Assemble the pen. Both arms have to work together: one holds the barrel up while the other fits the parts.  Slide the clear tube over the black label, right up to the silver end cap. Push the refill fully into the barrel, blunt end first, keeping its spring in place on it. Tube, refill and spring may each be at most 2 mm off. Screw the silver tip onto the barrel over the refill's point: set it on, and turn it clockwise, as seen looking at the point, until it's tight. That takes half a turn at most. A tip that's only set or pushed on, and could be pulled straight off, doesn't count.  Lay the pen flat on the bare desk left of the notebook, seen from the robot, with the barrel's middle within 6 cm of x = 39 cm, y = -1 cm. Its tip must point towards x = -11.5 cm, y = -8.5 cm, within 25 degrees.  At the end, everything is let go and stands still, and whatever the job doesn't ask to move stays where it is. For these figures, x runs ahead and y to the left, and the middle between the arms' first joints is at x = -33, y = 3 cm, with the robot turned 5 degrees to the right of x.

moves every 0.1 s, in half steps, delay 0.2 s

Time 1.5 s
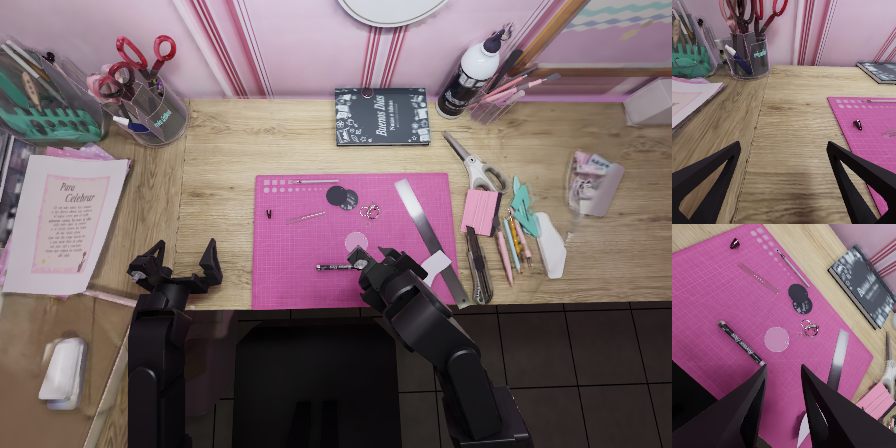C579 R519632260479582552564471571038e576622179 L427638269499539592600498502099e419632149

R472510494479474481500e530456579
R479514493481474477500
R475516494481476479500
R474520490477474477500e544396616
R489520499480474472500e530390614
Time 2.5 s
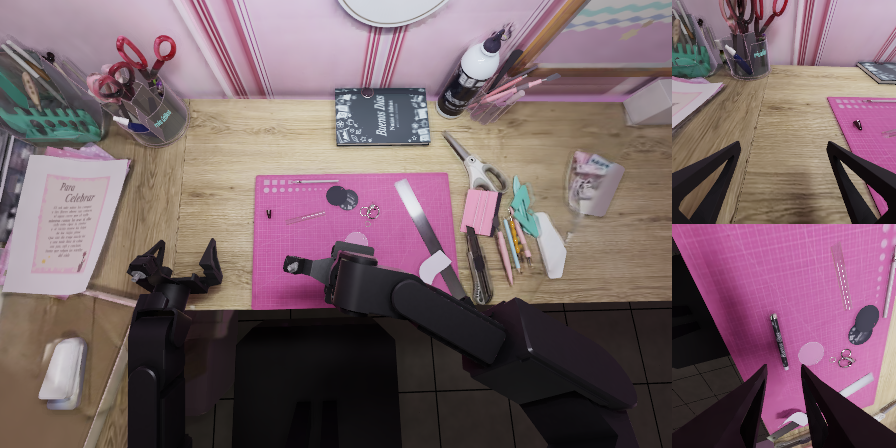C579 R504637254496599512514489598038e580590222 L427638269499539592600498502099e419632149

R484526502485484481500e453456550
R491520502488488484500e461456544
R498510507493494491500
R495512504
R494516499e487474518
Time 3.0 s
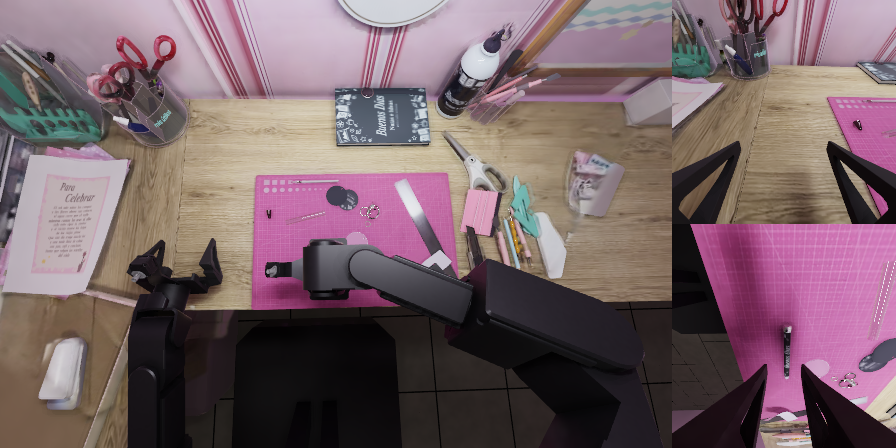C579 R500641255509600502498498600038e571579235 L427638269499539592600498502099e419632149

R490516497e482466522
R495510504
R494510502
R496510498e489480512
R499506498e493480511
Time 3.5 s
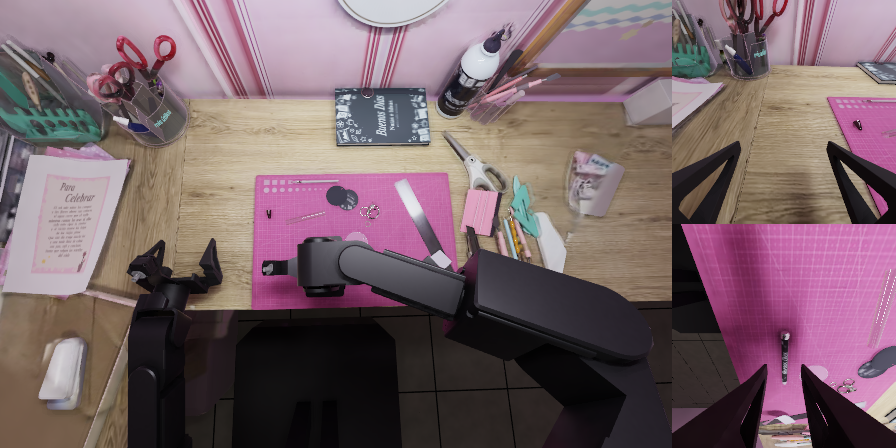C579 R498643255509600501498499600038e569574238 L427638269499539592600498502099e419632149

R504500505
hold
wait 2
R485512504500500500488
R475520504500500500488
R473526501500500500495e461486518
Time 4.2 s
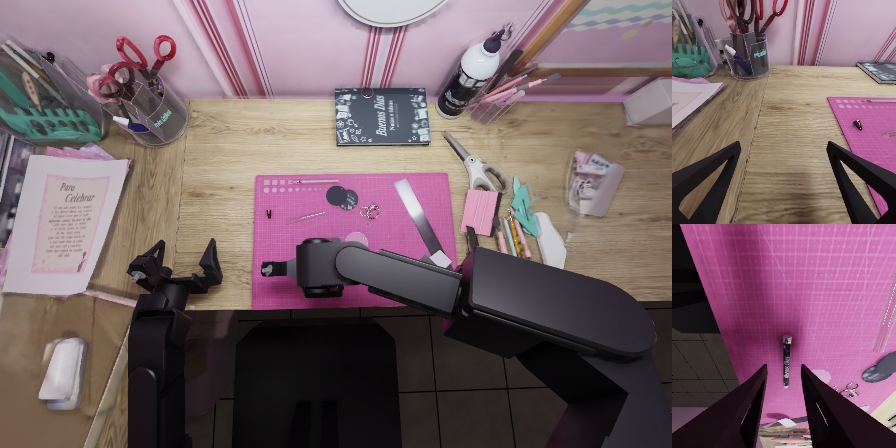C579 R497644255509600500498500600032e566572240 L427638269499539592600498502099e419632149

R484522502e468474521
R498516504
R495510507
R494516499
R493516498e476482512
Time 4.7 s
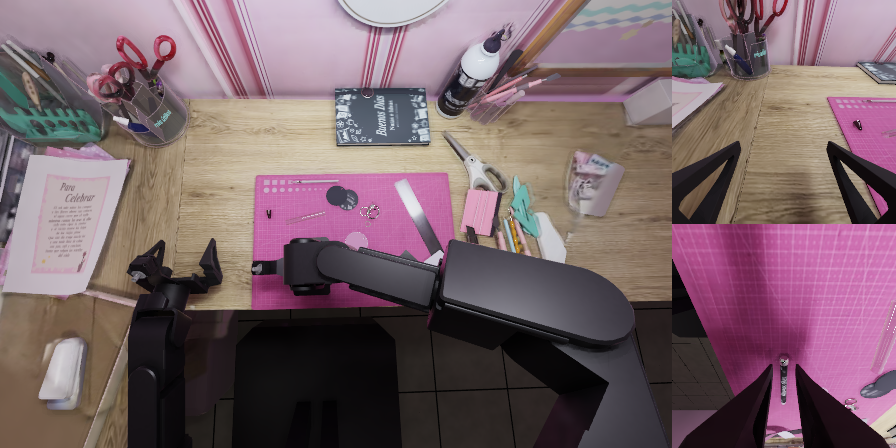C579 R492648256508600501498499600025e560570242 L427638269499539592600498502099e419632149

R494516499e476476514
R501510502
R499508506
R503510500
R502508499
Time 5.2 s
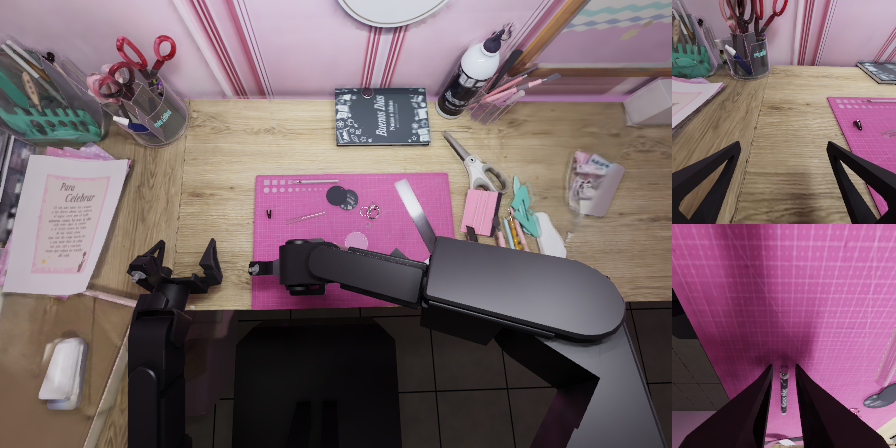C579 R491651256508600501498499600025e556568244 L427638269499539592600498502099e419632149

R502504499
R500504497e494494502
R500504497
hold
hold
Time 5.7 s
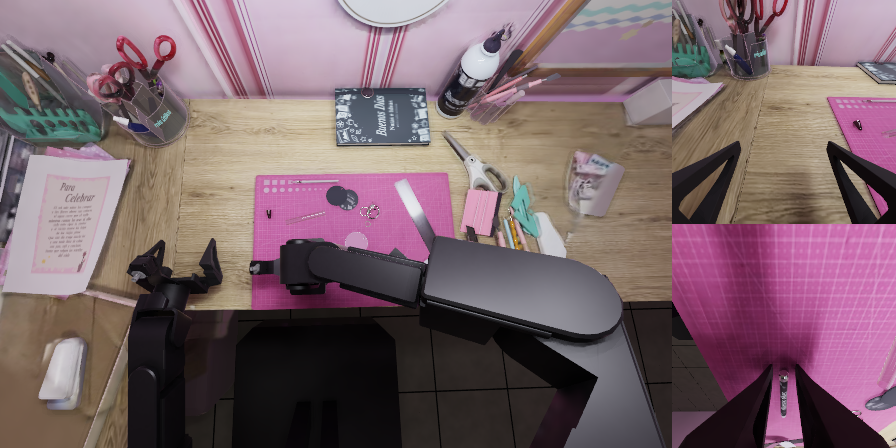C579 R491652255509600501498500600025e556568244 L427638269499539592600498502099e419632149

hold
hold
hold
R500502500500500500475
R500502500500500500475
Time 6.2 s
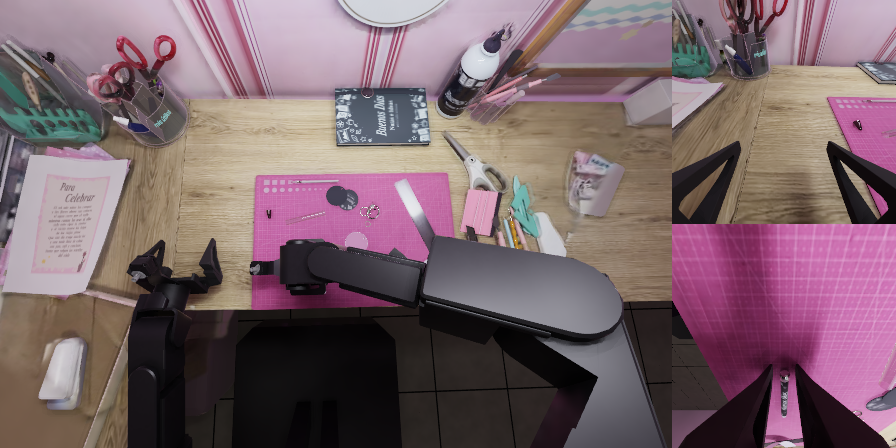C579 R491652255509600500498500600025e556567244 L427638269499539592600498502099e419632149

R504468502498504501488
R508434504498506504492
R507426509501516520492e556454496
R508440507499530534492e576472483
R520458499495532535492
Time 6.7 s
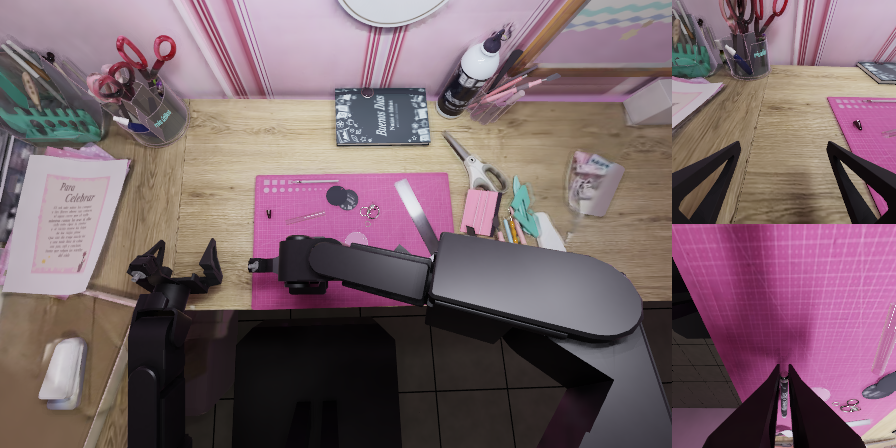C579 R491644257503600499506501600009e560564243 L427638269499539592600498502099e419632149

R516460495493532536492
R518464493493534536492
R518464493493532539492
R526466497494534538492
R528468500493534536492
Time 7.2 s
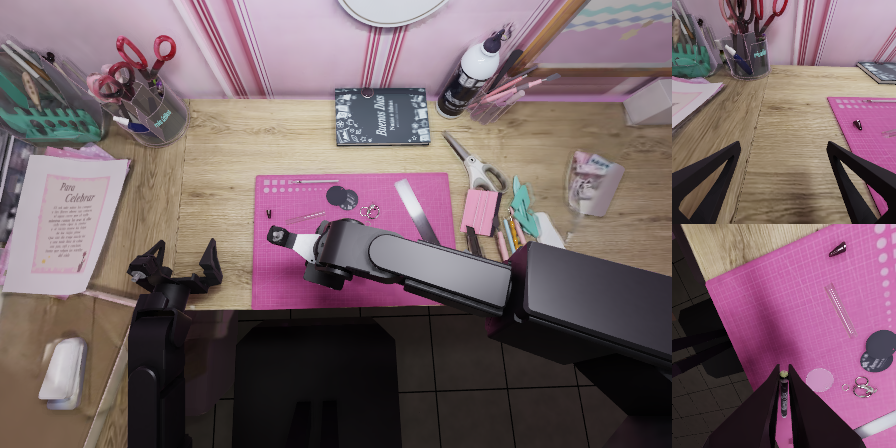C579 R495634259471596499534512593009e579562236 L427638269499539592600498502099e419632149

R529472498493532536492
R530472502495534535492
R532476502493534533492
R534476504495534535492e557530434
R535478505495534535492e553530432
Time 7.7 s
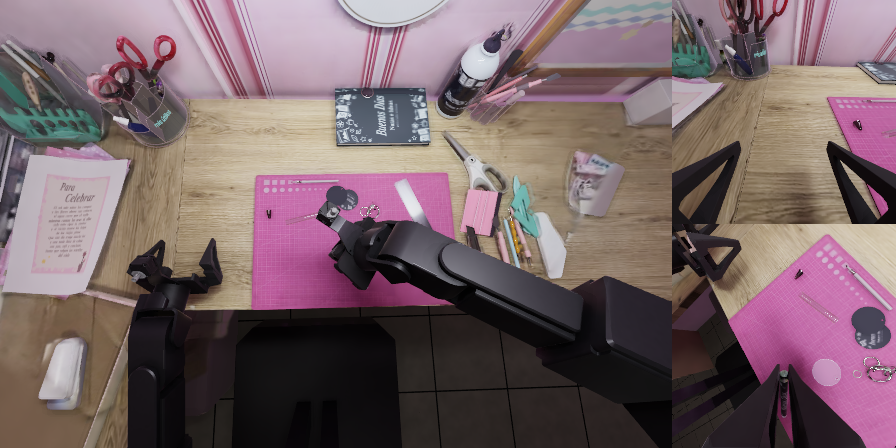C579 R502627262442581508556532577009e595566223 L427638269499539592600498502099e419632149

R538482503493534536492
R540482509495534535492
R542484508495534532492
R541488506495534532492 L522492515495516504460
R539488504495534535492 L544482529492534506460
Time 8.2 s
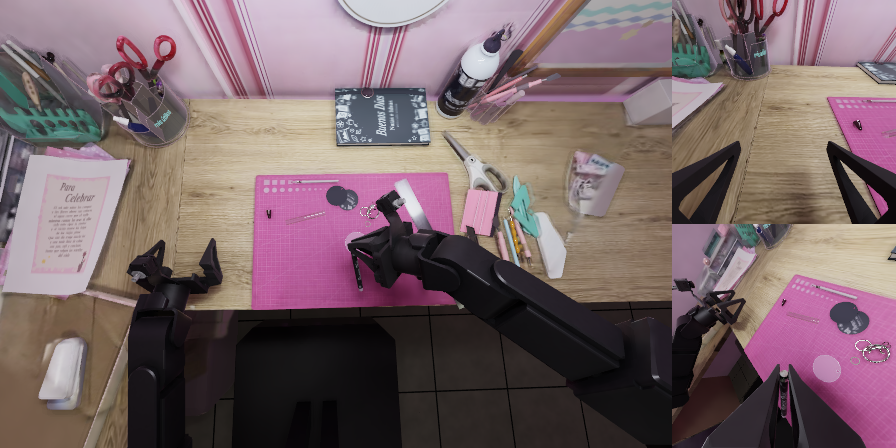C579 R510623265425560526563555555009e606571209 L427638269499539592600498502099e417632151

R541490506493534533492 L551466541495540509460
R545492508495534532492 L546470542494538512475
R546492512495534532492 L557484534490540510490
R547498511492534532492 L558492531489540512500
R551500516494536531492e510528451 L555490530490538510500
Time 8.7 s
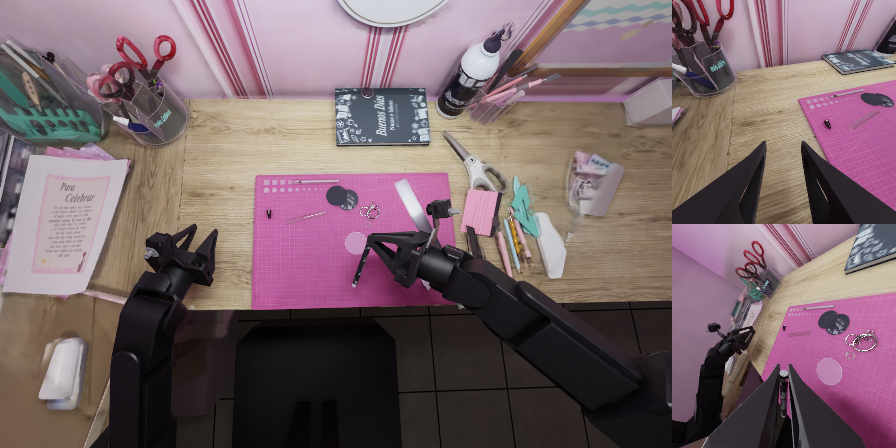C579 R518620268420536548554578532009e611575198 L441633276526547584595503469038e409630162

R554504516494538531492e509532450 L557492526490538510500
R551502516493538533492 L559498522490540510500
R547500514495534532492 L559502519490540510500
R547500514495534532492 L555508518489538512500
R544506514492536532492e489546455 L558512515489538512500
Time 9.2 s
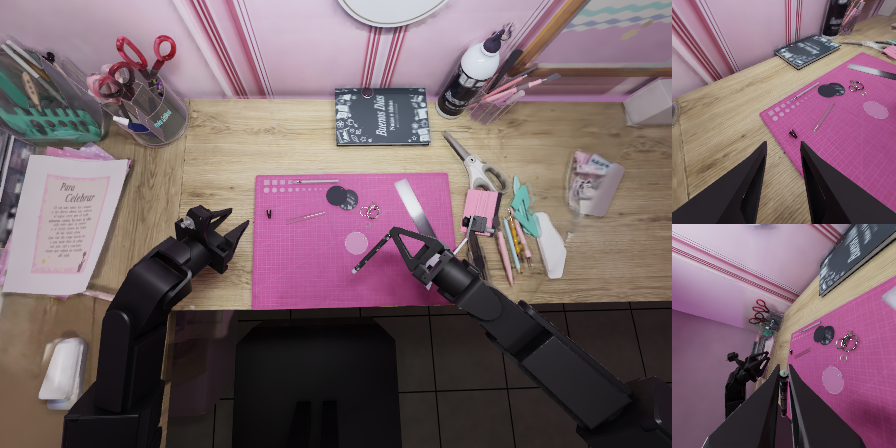C579 R529619272431515571534593513009e612582188 L458630280551556566577505436038e404624181

R541506513493536533492e484556451 L557518511489536512500
R541502513496536537492 L556522509486536511500
R545502515495536532492 L558532505486538511500
R548504515495536532492e462576436 L556538506487538510500
R539502510495530529492e445594421 L552550502486538508500
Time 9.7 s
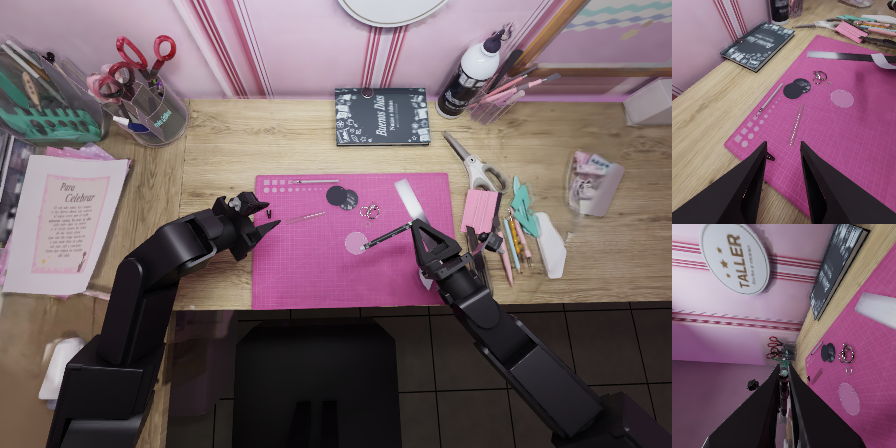C579 R539619276455502589505600500009e608594178 L473633281564566540549505413038e404617198

R536504507497532531492 L547562501486538508500
R528492506499522518492 L525554503489520506500
R525490506502514512492e465538466 L506540508494502505500
R517490502502508506492e478524476 L504520499
R508496497 L506512495
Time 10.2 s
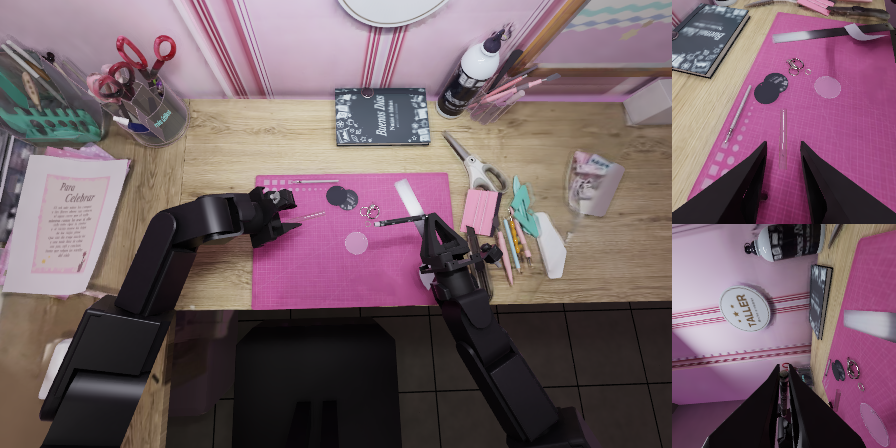C579 R547620279474499597484599497009e599608168 L482642282568571520527501404038e406610211

R503496495 L509508495
R506492495 L509508495
R506492495 L509508495
R506492495 L509508495
R506492495 L509508495
R505492496 L508504497
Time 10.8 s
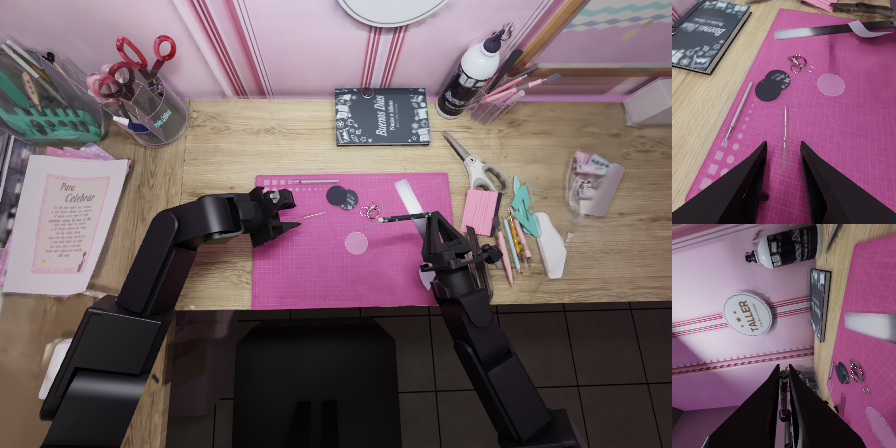C579 R546621279476499597481598496009e596611166 L482643282568571520527501404038e407610211

R503492498 L503502498
R504492499
R504494499
R504494499
R504494499
R504494499
R504494499
R503494500
R504496499
R502496499
hold
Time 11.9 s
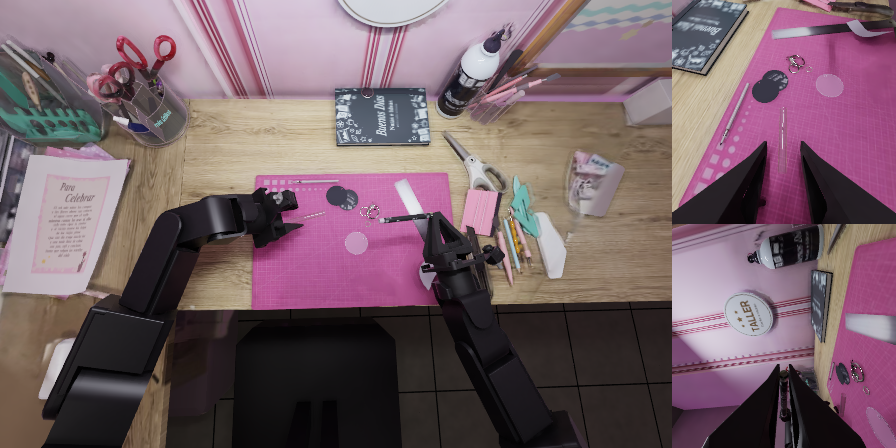C579 R547620279476498597483598497009e596611165 L483643282568571519527500404038e406609212

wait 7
Le480480513
Le463458527
L483502504502504509500e449442536
L467488519506500508500e447432540
L478482517507500505500e456432541
L484490505505502506500e463432537
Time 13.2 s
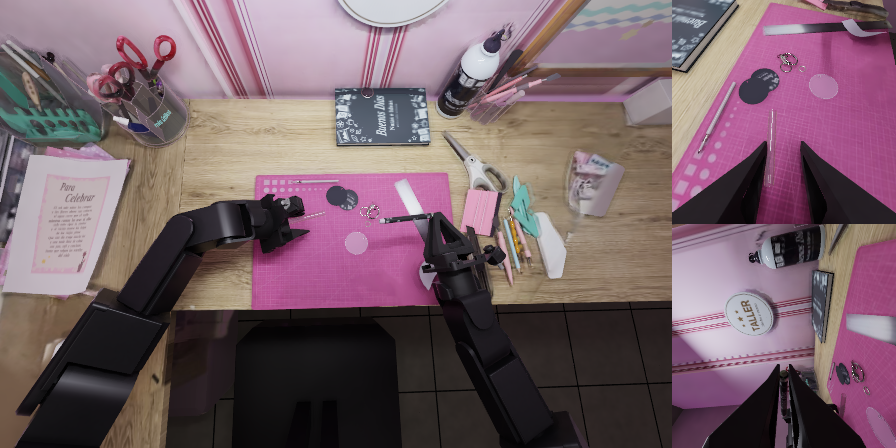C579 R547620279476498597483598498009e596611165 L485645281569570518527497404038e402602216

L485492507504502505500e469430538
L483488508505504503500e474428538
L482486509507502505500e479426537
L481488508504500505500e483426537
L484490505504502505500e490426536
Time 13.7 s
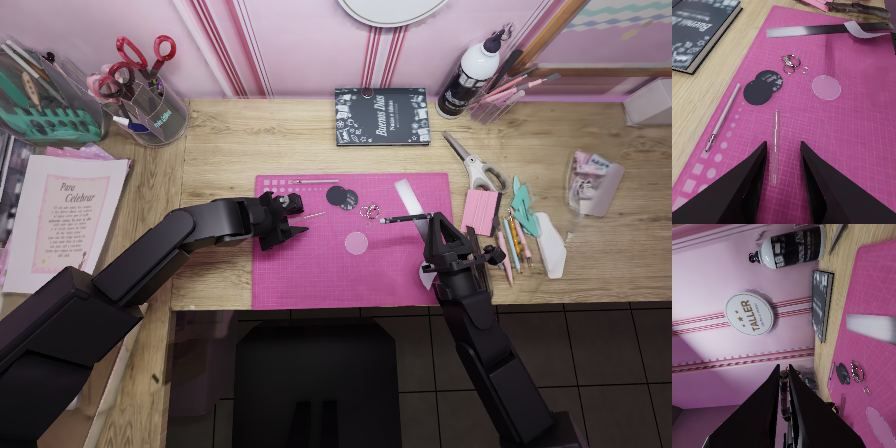C579 R547620279476498597483598498009e596611165 L485645281569571518527498404038e397587226

L483490508504502505500e496430534
L484488505504502505500
L482488507
L487488506
L488490504
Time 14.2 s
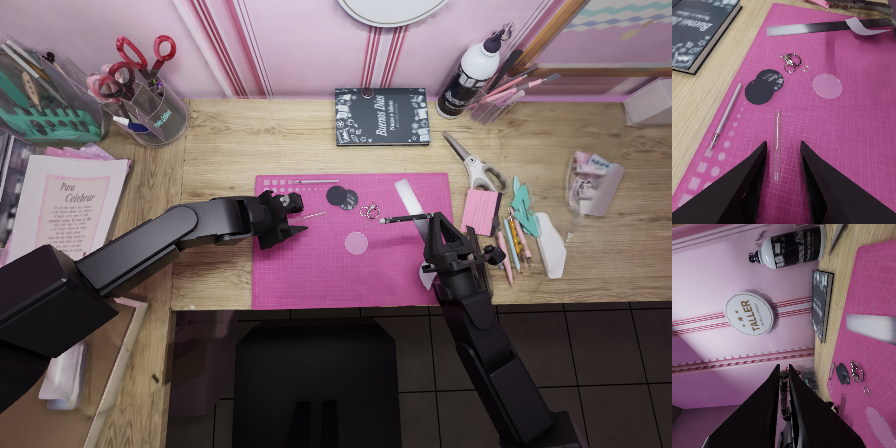C579 R547620279476498597483598498009e596611165 L485645281568572517526499403038e397576232

L488490504
L489492506
L492492506
L492492506
L492492506
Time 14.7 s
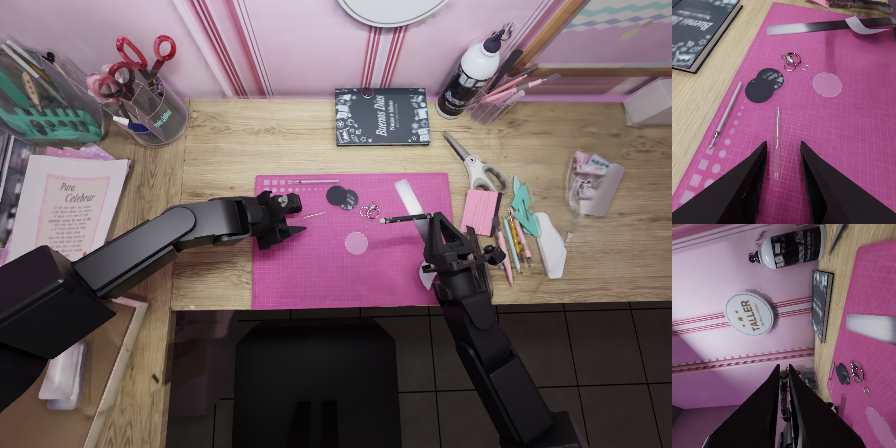C579 R547620279476498597483598498009e596611165 L484645281567572517526499403038e396576232

L492492506
L492492506
L494492505
L497492505
L501496502
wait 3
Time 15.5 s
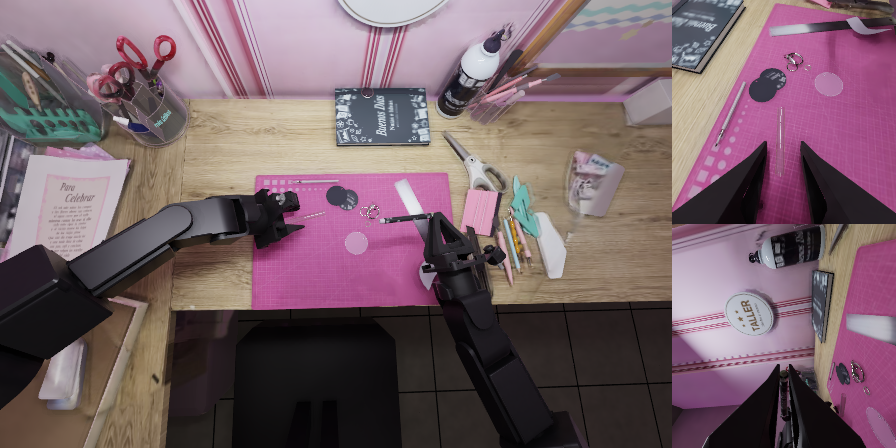C579 R547620279476498597483598498009e596611165 L483644281567572518526500404038e396575232

L498508504500500500488
L495516507500500500488
L493524508500500500495
L493528511
L497528505
L506526501
L512526496
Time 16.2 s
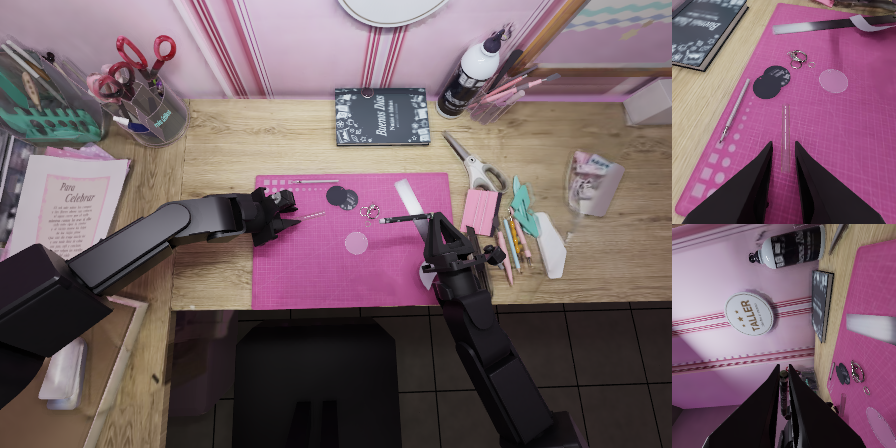C579 R547620279476498597483598498009e596611165 L481646283568571519527501404025e396575232

L511528494
L508528494
L505524493
L506518495
L508516494
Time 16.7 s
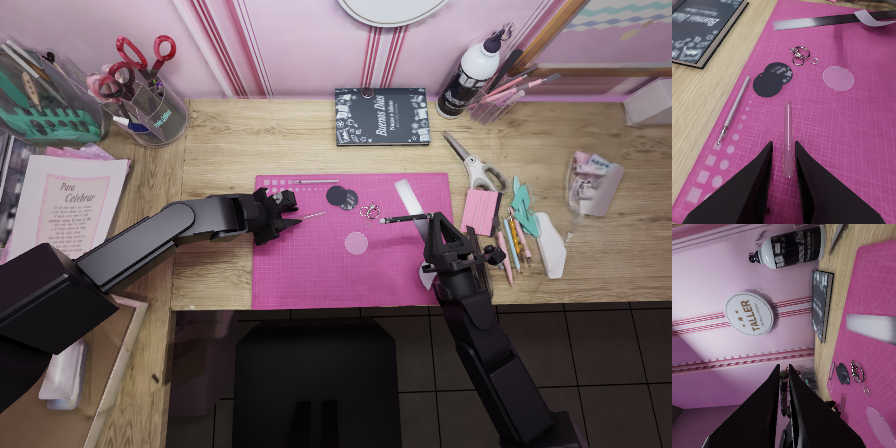C579 R547620279476498597483598498009e596611165 L482648284568571519526501404025e397576233

L506516495
L508516494
L506516495
L506516495
L506516495
L508516494
L508516494
L506512495
L503510498
L503510498
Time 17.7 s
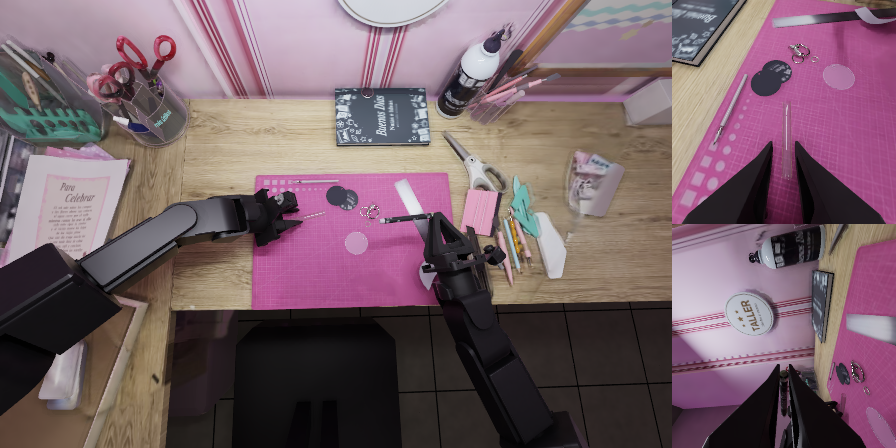C579 R547620279476498597483598498009e596611165 L482649283568571519526500404025e398577233

L505510496
L505510496
L505510496
L505510496
L505510496
L505508496
L502504499
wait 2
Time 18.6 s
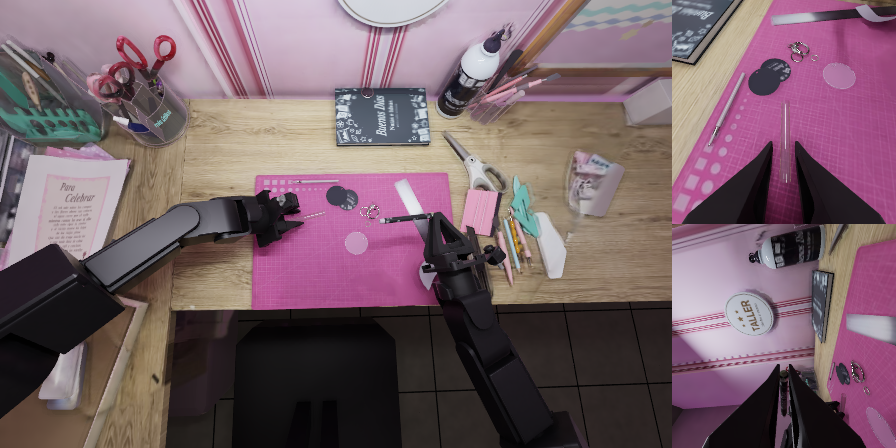C579 R547620279476498597483598498009e596611165 L482650283568571518526500404025e398577233

hold
L500504500500500500493
L500508500500500500493
L500508500500500500492
L500506497
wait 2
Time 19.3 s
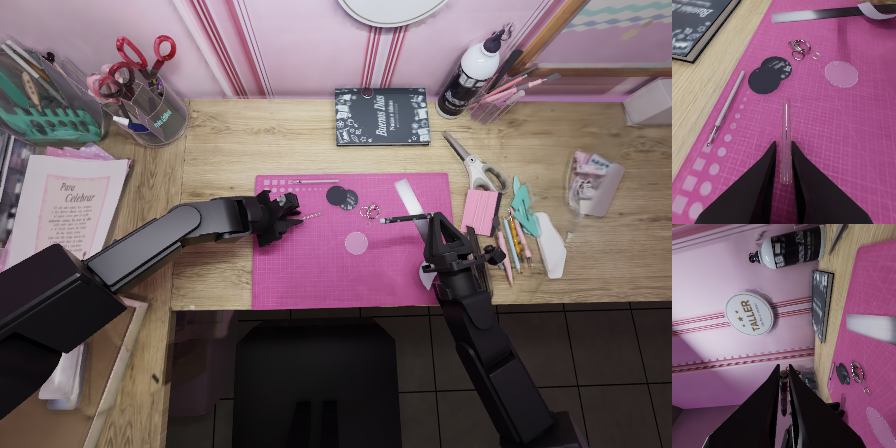C579 R547620279476498597483598498009e596611165 L482651283568571519526500404015e399577233

hold
hold
L502500499500500500485
L502500499500500500485
L502500499500500500491
L502500499500500500491
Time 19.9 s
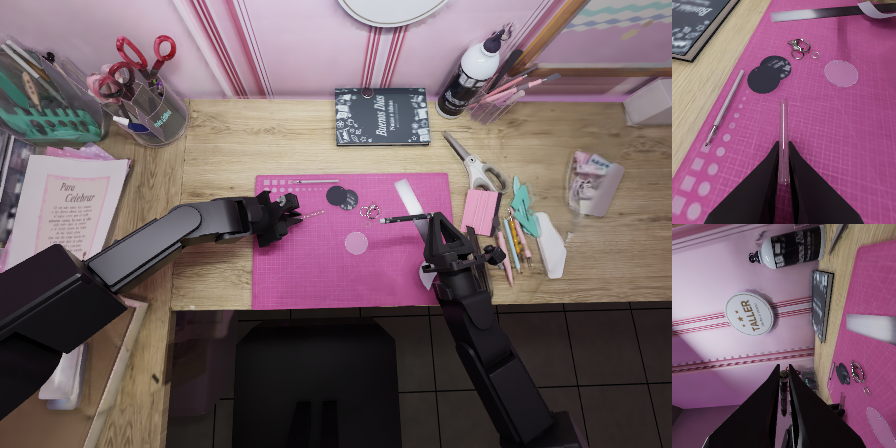C579 R547620279476498597483598498009e596611165 L482651283568571518526500404010e398577233

L502498499500500500491
L506456495498504504491
L509414493498506507491
L520382489502510506491
L519366495505510506491
L525364493505510506491
L532368485503512508491
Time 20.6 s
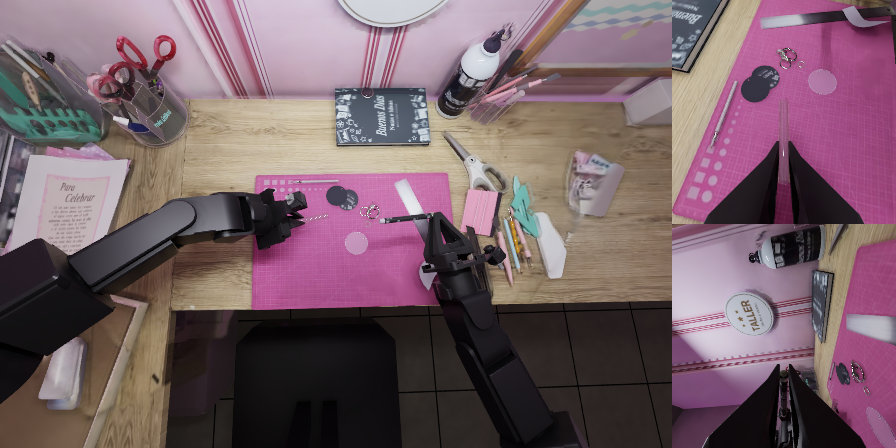C579 R547620279476498597483598498009e596611165 L485638279561579512522498402010e397570235

L538372480502512506491
L542374482505512506491
L560390475505510503491
L582404465506508498491
L569448465503510495491
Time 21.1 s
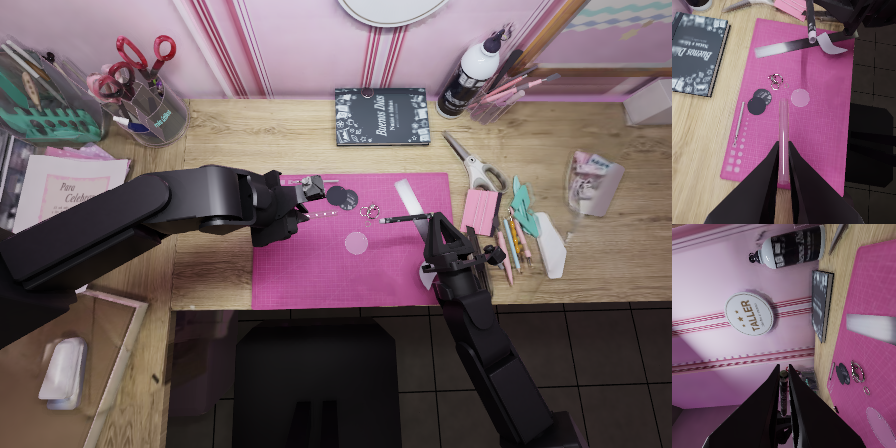C579 R547620279476498597483598498009e596611165 L491613276552585508518499402010e398558238

L542480479502508493491
L514492499
L511496501
L514500499
L513502497
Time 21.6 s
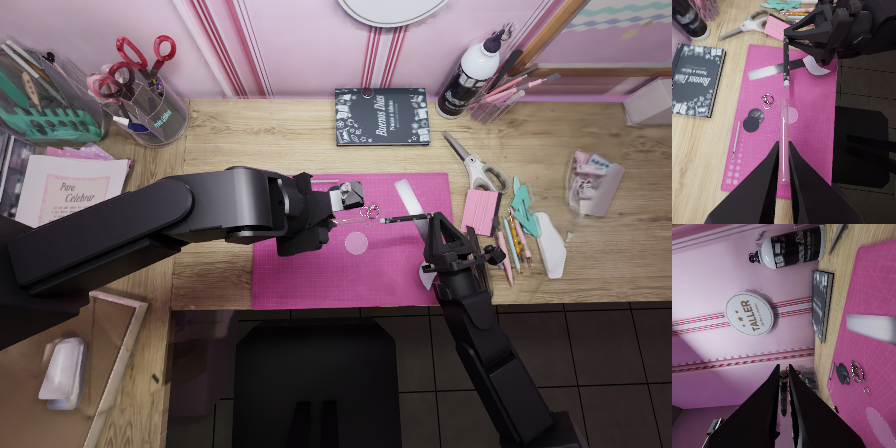C579 R547620279476498597483598498009e596611165 L500608272554584507514500401010e403555241

L508502501
L507500505
L508502504
L510502503
L507504502
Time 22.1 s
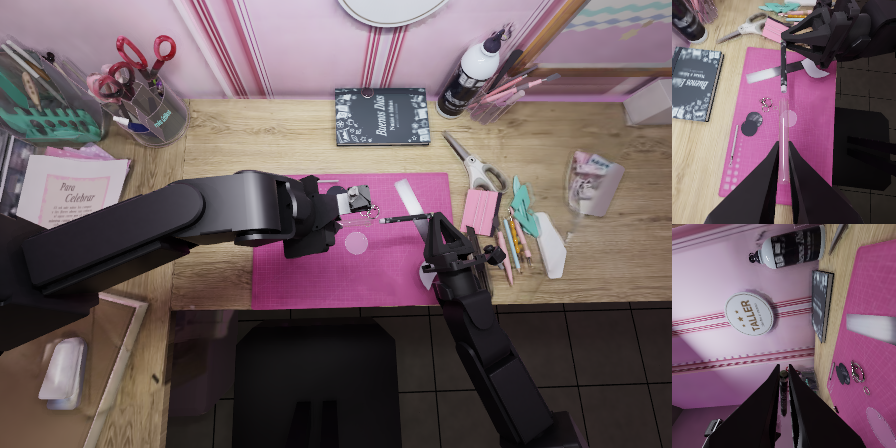C579 R547620279476498597483598498009e596611165 L503609271555583507513500401010e404556241

L507504502
L504502502
hold
hold
hold
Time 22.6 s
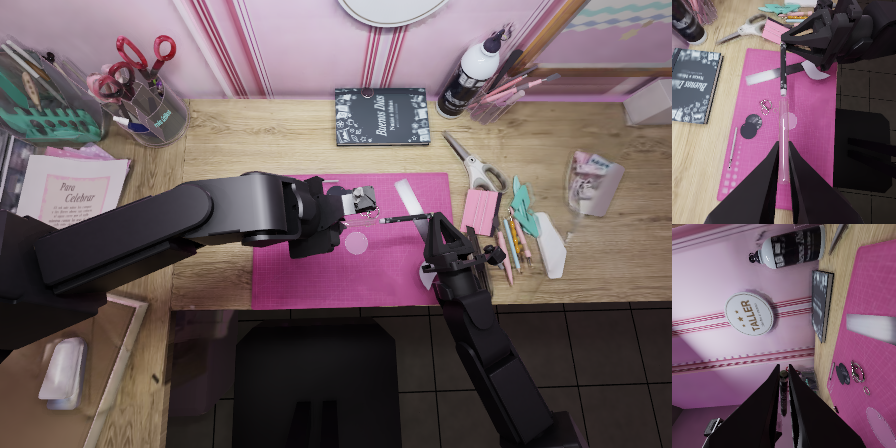C579 R547620279476498597483598498009e596611165 L504610271555583507513500401010e406557242

L502506503
L505512503
L504512502
L504508499
L506504501
L506506501
L504506499
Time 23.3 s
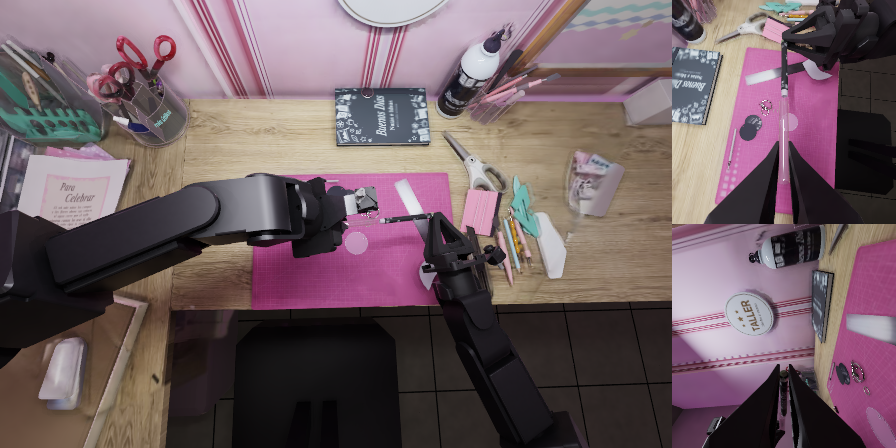C579 R547620279476498597483598498009e596611165 L505612271555583507513500401010e407558242

L503504500
L504502502
L508502504
L510502503
L506502501
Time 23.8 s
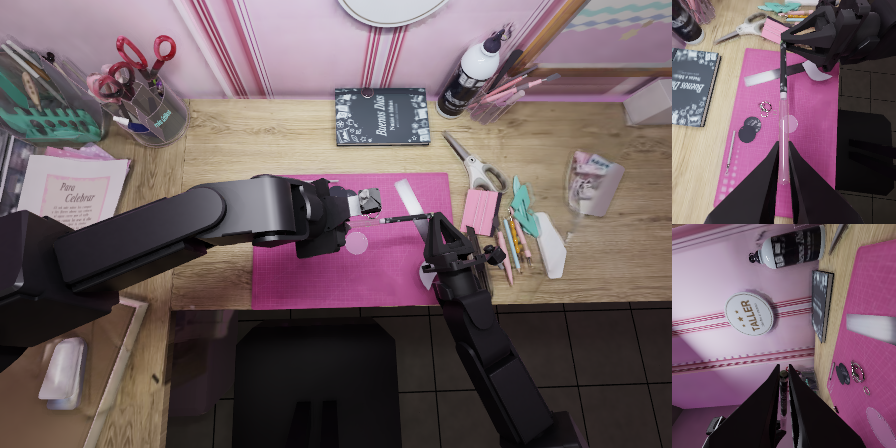C579 R547620279476498597483598498009e596611165 L507613271555583507513500401010e408559242

hold
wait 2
L507502502501500502509
L514502502
L531504503
L539506507
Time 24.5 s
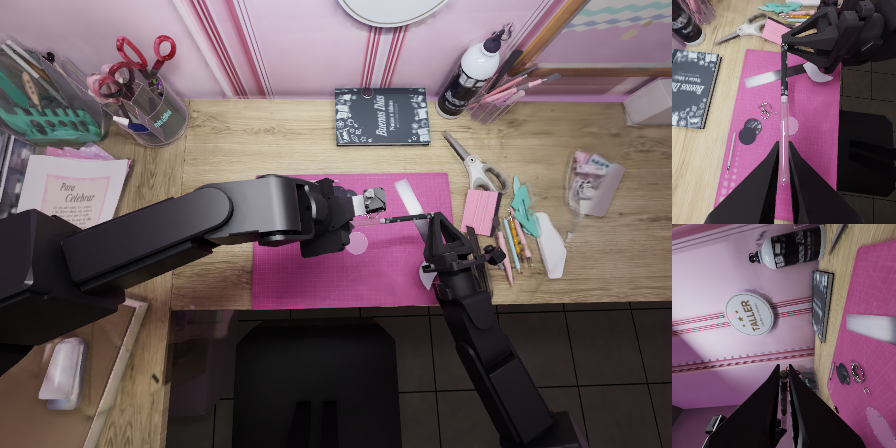C579 R547620279476498597483598498009e596611165 L509613272555583508513500401010e411559243

L553508509
L557510508
L539506504
L532506505
L532506505
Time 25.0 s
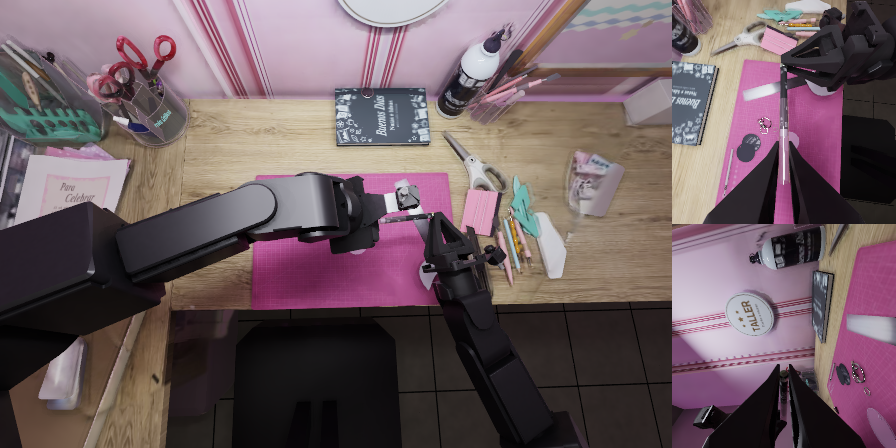C579 R547620279477498597483598498009e596611165 L520615273554583508514501401011e421560245

L538508506
L527504504
L519504505
L517504505
L517504505
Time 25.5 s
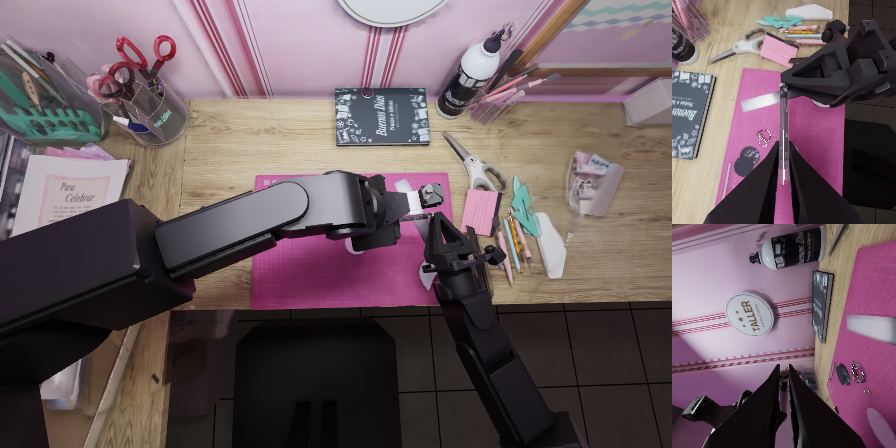C579 R547620279477498597483598498009e596611165 L527616274555583508514500401010e428560246

L515504503
L512502503
L512502503
L512502503
L508502504
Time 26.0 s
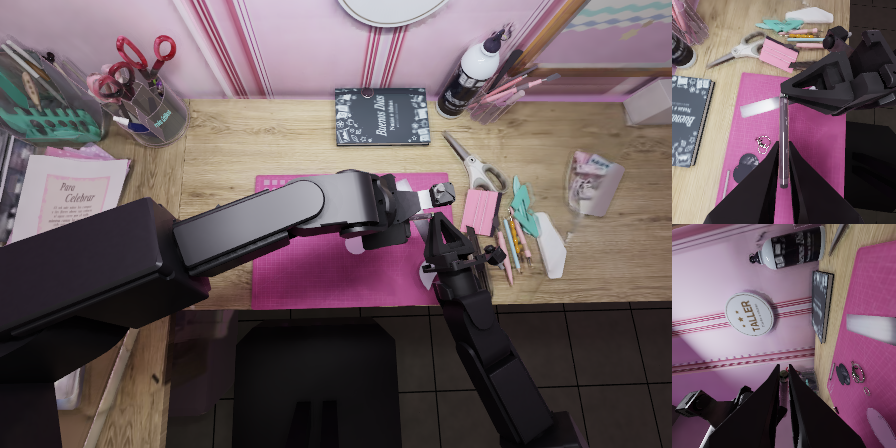C579 R547620279477498597483598498009e597611165 L530617275555583508514500401010e432561246

L504500502
L503500500499500498522
L504500499499500498522
L503500500498500501512
hold
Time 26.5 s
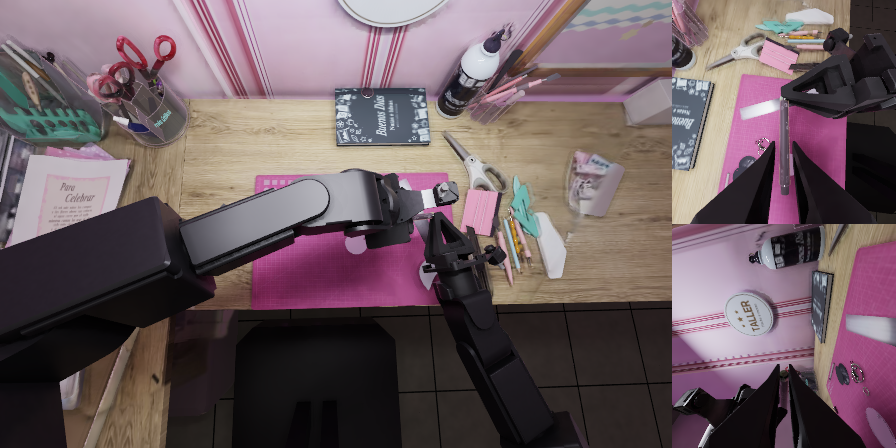C579 R547620279476499597483599497009e597611165 L531617275555583508514500401030e433561246

hold
hold
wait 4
L469472499
L436446497502500499500
L415450509505500493500
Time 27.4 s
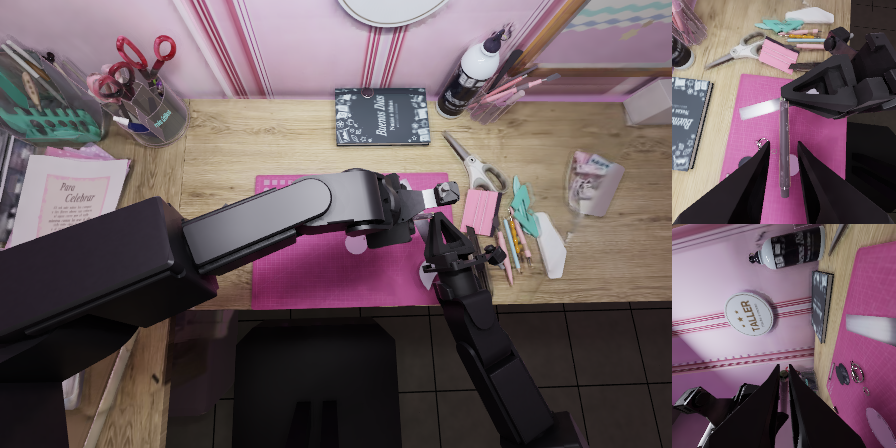C579 R547620279476498597483599497009e597611165 L531618274553584506513498401031e431560246

L413464526507498489500
L428484519505498493500
L435496518505500493500
L437504524505500491500
L432510531505496493500
